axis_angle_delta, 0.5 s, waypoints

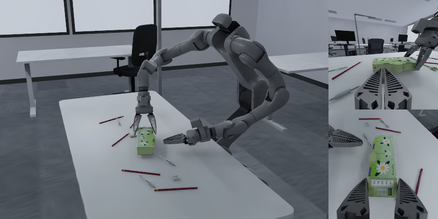R 470 -38 52, 12 44 -89, 96 -28 -1, 109. L 411 147 70, 92 -32 -20, -33 -94 1, 3. Camera 995 1677 850, -33 -88 -34, -94 35 0

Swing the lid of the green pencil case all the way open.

right position: 0.1 1.0 -0.9; rotation: 0.40 -0.49 0.77 1.8; gripper: 6.8
left position: 0.6 -0.8 -0.9; rotation: 0.16 -0.58 -0.80 1.9; gripper: 0.0
